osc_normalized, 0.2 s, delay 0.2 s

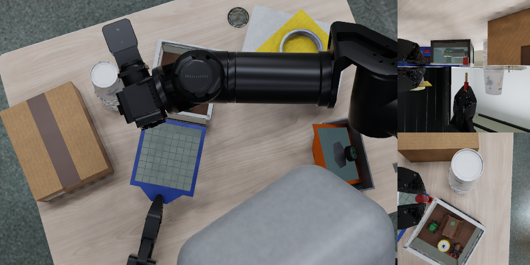R 406 76 161, 18 2 -98, 5 -100 -1, 14. L 227 111 87, 85 -53 0, 0 0 100, 3. Camera 157 50 1233, 15 -5 -99, -31 -95 0

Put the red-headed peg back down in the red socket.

[0.000, 0.000, 0.000, 0.000, 0.000, 0.000, 1.00, 0.044, -0.026, -0.011, 0.000, 0.000, 0.000, 1.00]
